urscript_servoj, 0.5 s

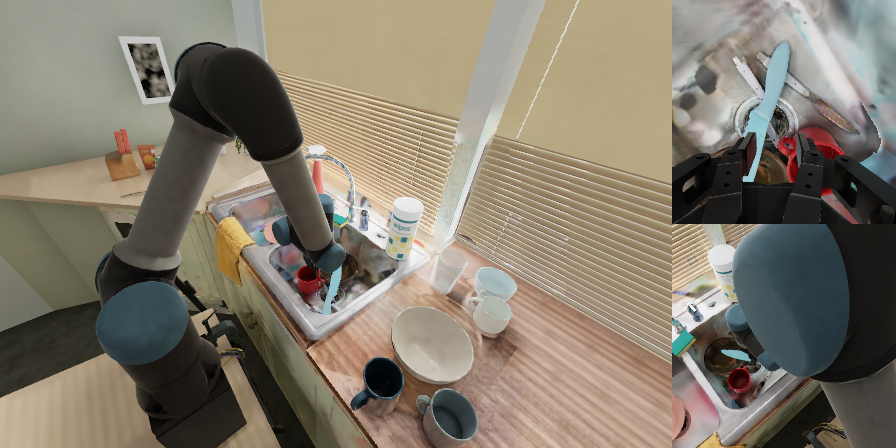R joints -179 -54 126 -163 -91 127, 476 140 171, 2 -2 -100, -81 58 -3, 37. Camera 63 -386 874, 53 60 -59, 77 -64 4
servoj([-3.1190, -0.9489, 2.1928, -2.8364, -1.5925, 2.2184])
rq_move(145)

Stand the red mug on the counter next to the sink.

servoj([-2.8657, -0.7707, 2.1391, -2.9624, -1.5923, 2.1945])
rq_move(144)
